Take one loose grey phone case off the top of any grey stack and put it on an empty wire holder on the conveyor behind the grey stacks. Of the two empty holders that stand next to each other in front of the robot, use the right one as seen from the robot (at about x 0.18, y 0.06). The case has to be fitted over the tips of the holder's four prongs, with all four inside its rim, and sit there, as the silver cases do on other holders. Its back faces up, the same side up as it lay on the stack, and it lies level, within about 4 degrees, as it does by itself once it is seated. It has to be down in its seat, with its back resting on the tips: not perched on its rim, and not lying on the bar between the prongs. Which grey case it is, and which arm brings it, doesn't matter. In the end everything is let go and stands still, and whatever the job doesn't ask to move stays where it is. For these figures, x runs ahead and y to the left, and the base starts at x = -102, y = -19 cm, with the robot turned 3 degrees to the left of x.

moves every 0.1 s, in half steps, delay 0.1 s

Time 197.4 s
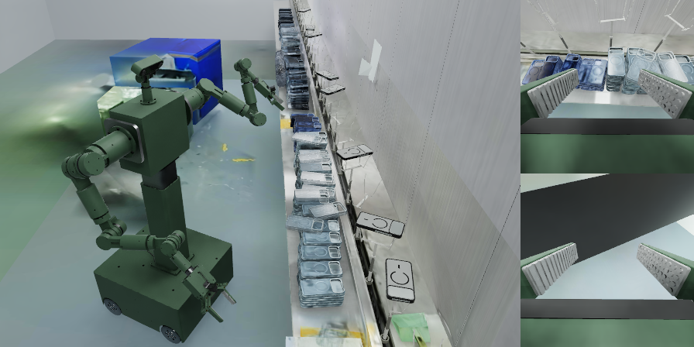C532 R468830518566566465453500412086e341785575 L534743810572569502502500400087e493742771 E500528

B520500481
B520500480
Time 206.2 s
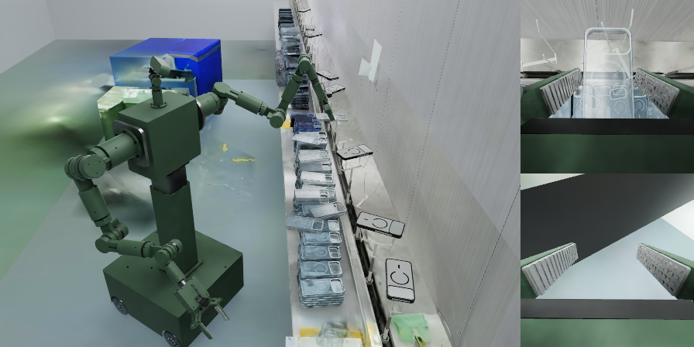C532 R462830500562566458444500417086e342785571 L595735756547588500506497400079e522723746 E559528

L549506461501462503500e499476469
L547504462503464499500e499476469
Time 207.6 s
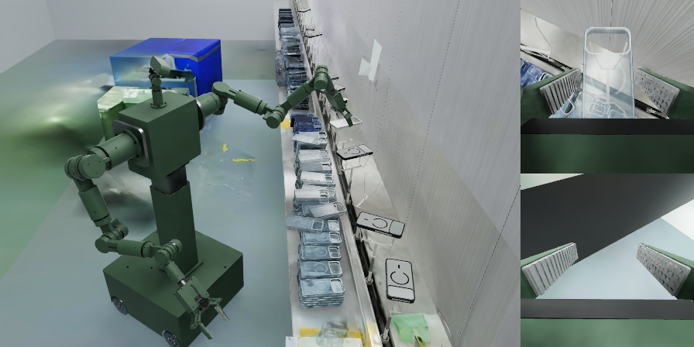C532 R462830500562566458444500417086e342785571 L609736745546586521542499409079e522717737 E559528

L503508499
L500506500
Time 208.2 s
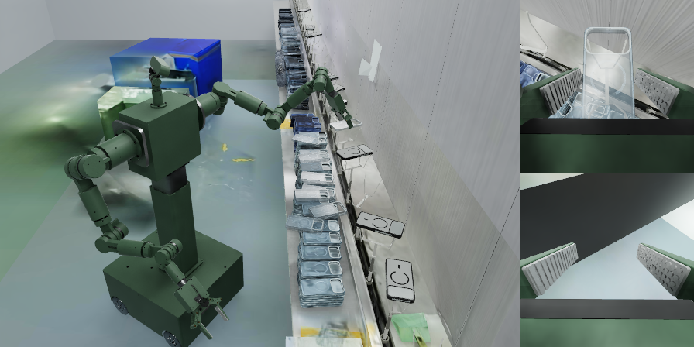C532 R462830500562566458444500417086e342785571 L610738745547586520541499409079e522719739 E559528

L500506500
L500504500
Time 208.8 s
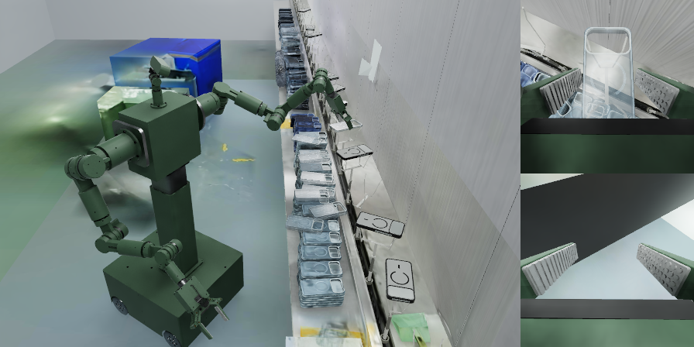C532 R462830500562566458444500417086e342785571 L610740744547586520541499409079e522720741 E559528

L499506502
L499506502
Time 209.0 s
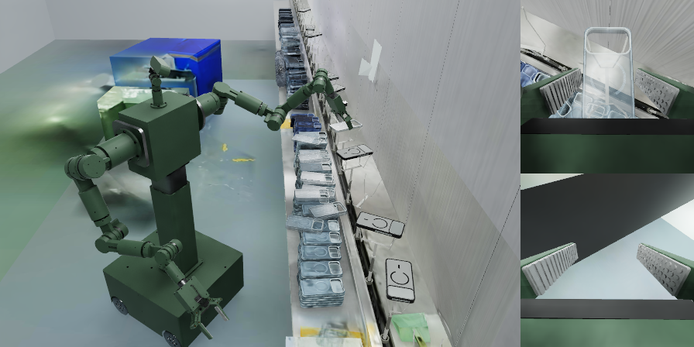C532 R462830500562566458444500417086e342785571 L610740744547586520541499409079e522720741 E559528

L500504500
L500504500
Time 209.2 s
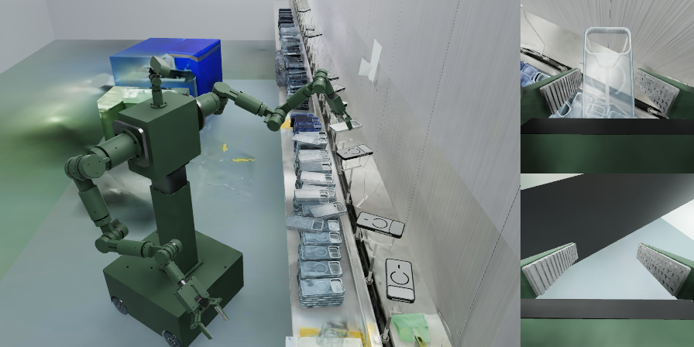C532 R462830500562566458444500417086e342785571 L610741745546586520541499409079e522721742 E559528

hold
hold
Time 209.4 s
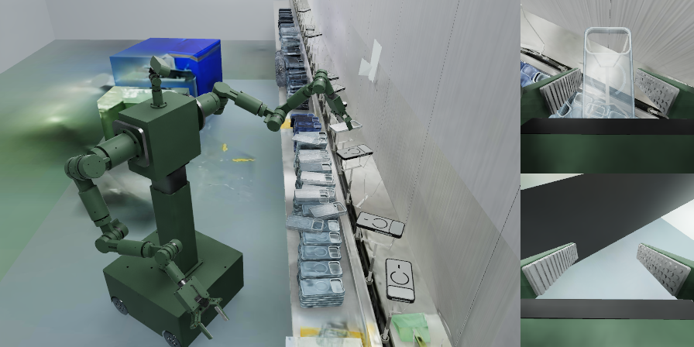C532 R462830500562566458444500417086e342785571 L610741745546586520541499409079e522721742 E559528

Le502498510
Le502498510
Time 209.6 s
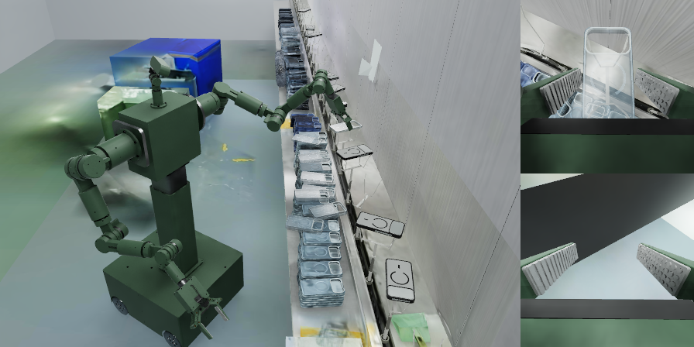C532 R462830500562566458444500417086e342785571 L610741744547586520542499409079e522721742 E559528

hold
hold
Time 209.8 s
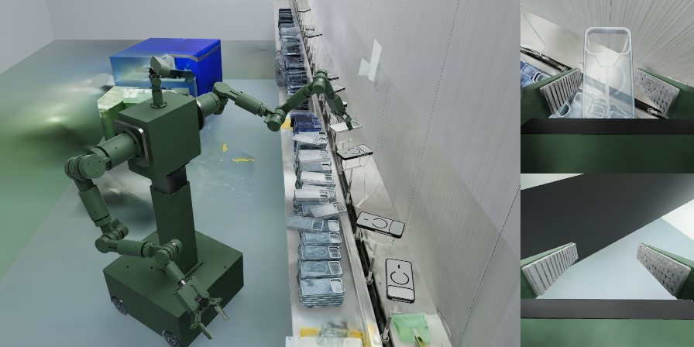C532 R462830500562566458444500417086e342785571 L610741745546586520542499409079e522721742 E559528

hold
hold
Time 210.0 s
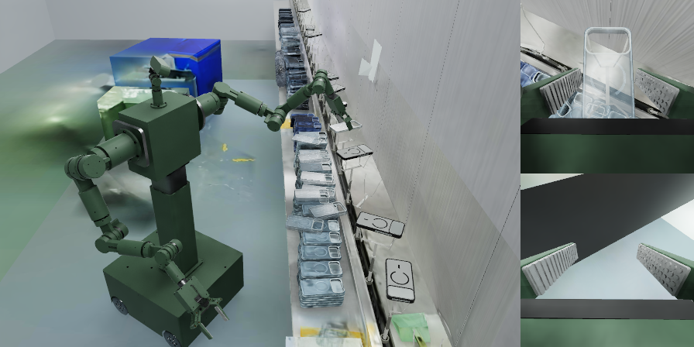C532 R462830500562566458444500417086e342785571 L610741745546586520542499409079e522721743 E559528

hold
hold
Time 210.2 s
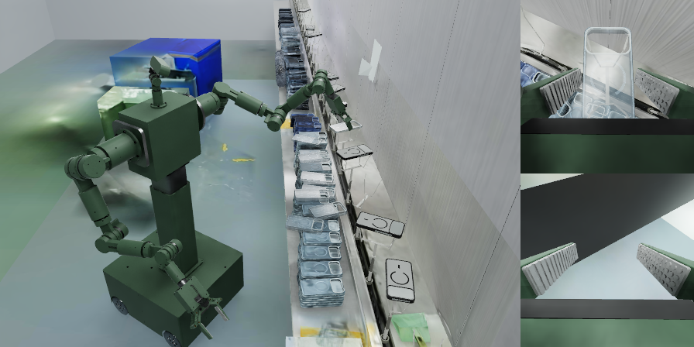C532 R462830500562566458444500417086e342785571 L610741745546586520542499409079e522721743 E559528

hold
L500500500498500499514
L500500500498500499506
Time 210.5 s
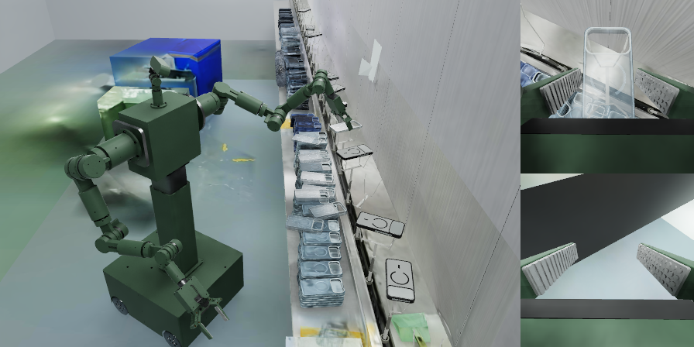C532 R462830500562566458444500417086e342785571 L610741745547586520542498409080e522721743 E559528

L500500500499500502505
hold
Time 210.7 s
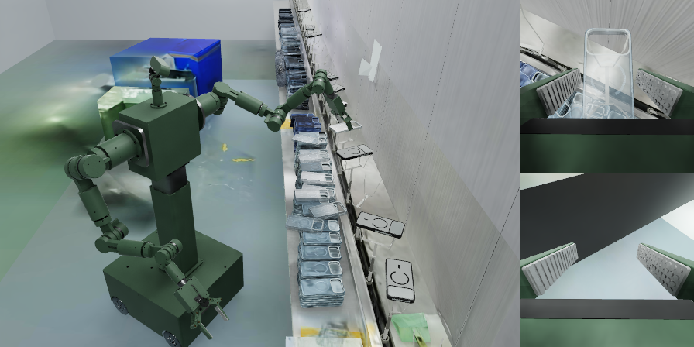C532 R462830500562566458444500417086e342785571 L610741745546587520542499409082e523721743 E559528

hold
hold
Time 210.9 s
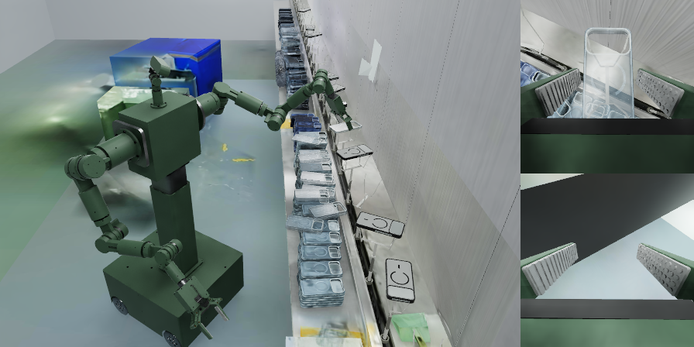C532 R462830500562566458444500417086e342785571 L610741745546586520542498409082e523721743 E559528

hold
L500490500
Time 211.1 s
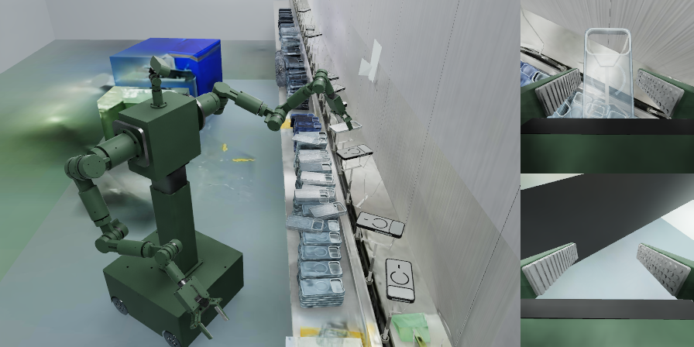C532 R462830500562566458444500417086e342785571 L610741745546587520542498409082e523720743 E559528

L500480500
L498474499
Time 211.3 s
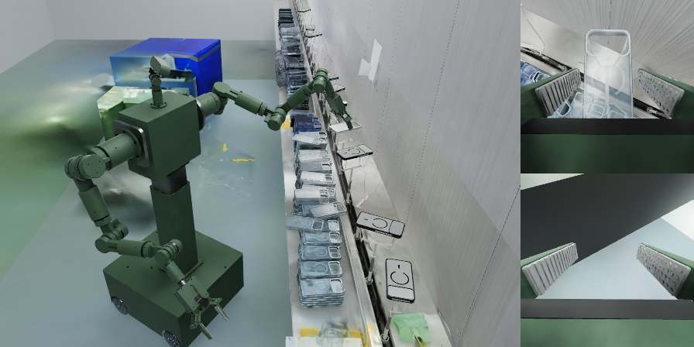C532 R462830500562566458444500417086e342785571 L610739745546587520542498409082e523719743 E559528

L496472498
L498482499
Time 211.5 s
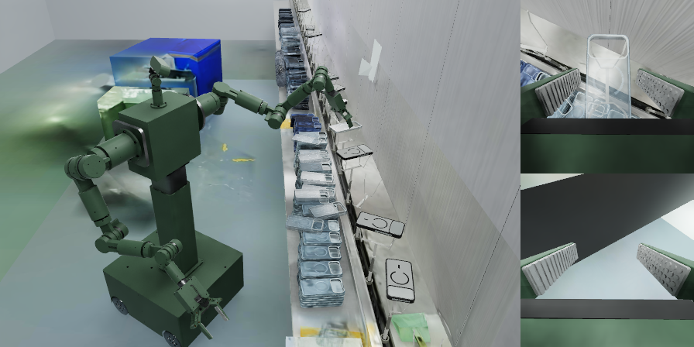C532 R462830500562566458444500417086e342785571 L609736745546587520542498409082e523717742 E559528

L497484496
L493478497
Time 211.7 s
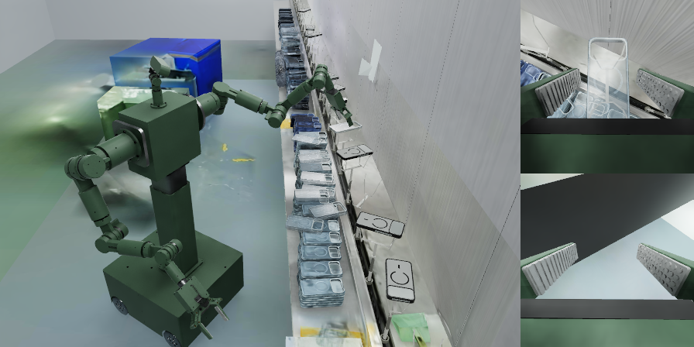C532 R462830500562566458444500417086e342785571 L609735744546587520542498409082e523715742 E559528

L495480497e504486511
L495480497e504486511
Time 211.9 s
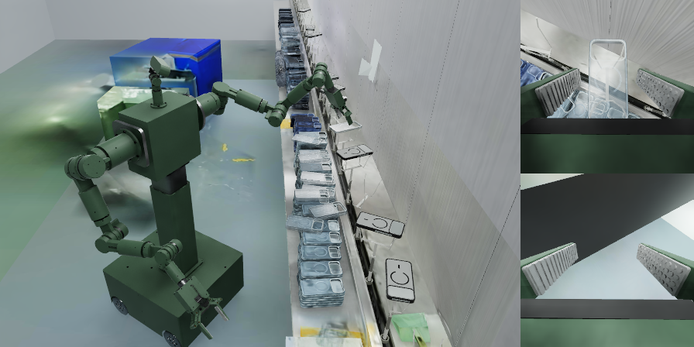C532 R462830500562566458444500417086e342785571 L608732744546587519541498409082e524714743 E559528

L492476498
L495482497
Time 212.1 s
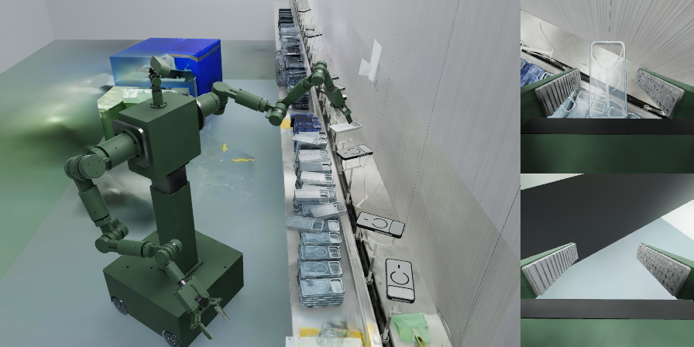C532 R462830500562566458444500417086e342785571 L607730744546587520542499409082e524712743 E559528

L499492497
hold
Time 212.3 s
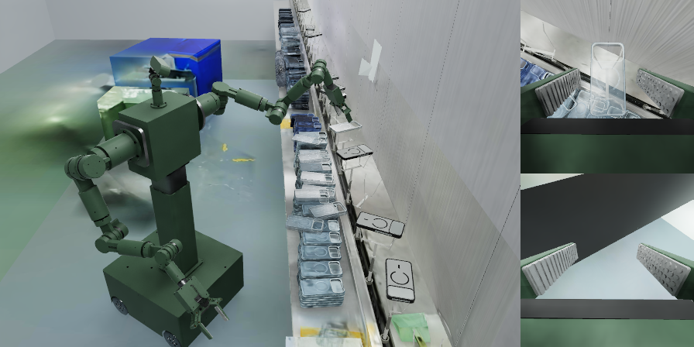C532 R462830500562566458444500417086e342785571 L607729744546587520542498409082e524711743 E559528

hold
hold
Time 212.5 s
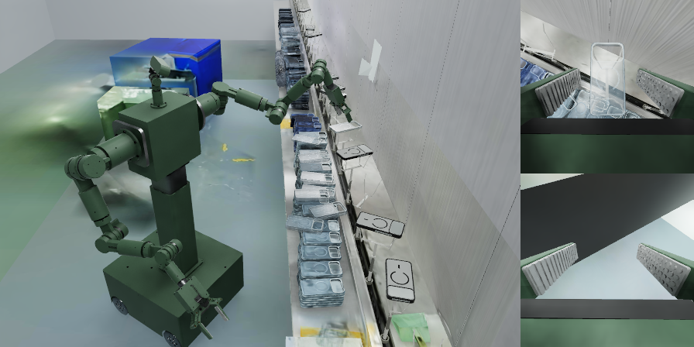C532 R462830500562566458444500417086e342785571 L607729744546587520542498409082e524711743 E559528

hold
hold
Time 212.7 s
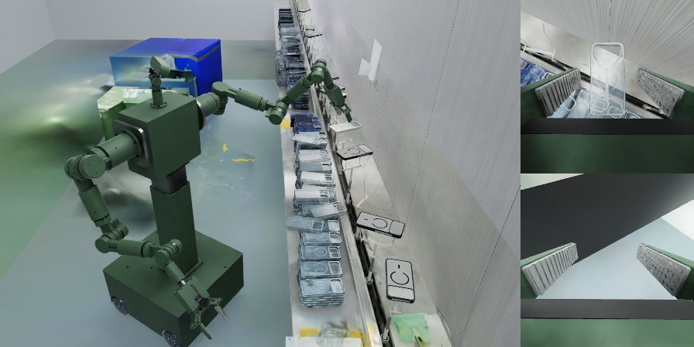C532 R462830500562566458444500417086e342785571 L607729744546587520542498409082e524711743 E559528

hold
hold
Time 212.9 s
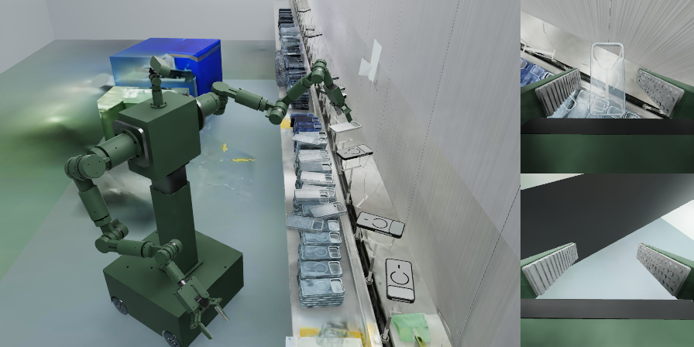C532 R462830500562566458444500417086e342785571 L607729744546587520542498409082e524711743 E559528

hold
hold
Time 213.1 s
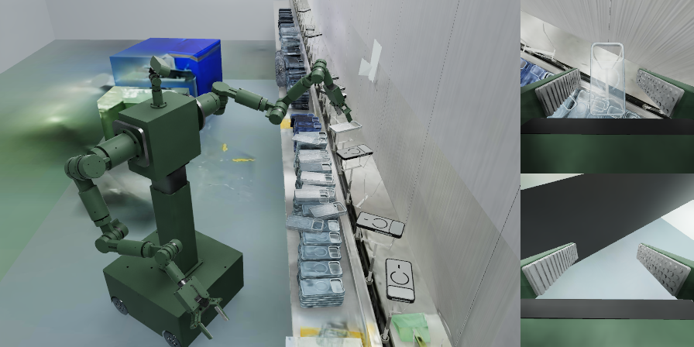C532 R462830500562566458444500417086e342785571 L607729744546587520542498409082e524711743 E559528

hold
hold
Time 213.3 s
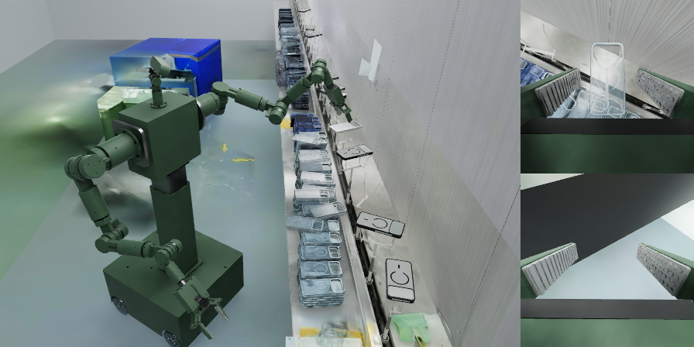C532 R462830500562566458444500417086e342785571 L607729744546587520542498409082e524711743 E559528

hold
hold
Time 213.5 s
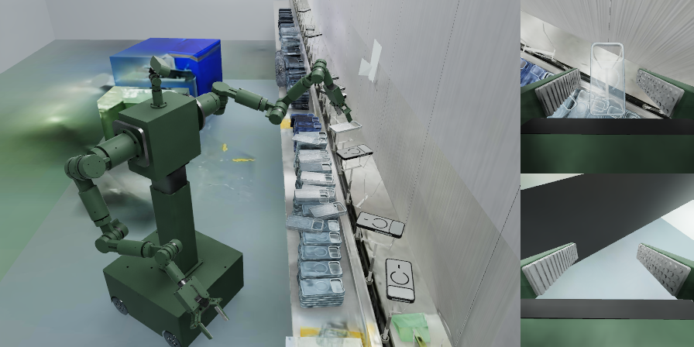C532 R462830500562566458444500417086e342785571 L607729744546587520542498409082e524711743 E559528

done
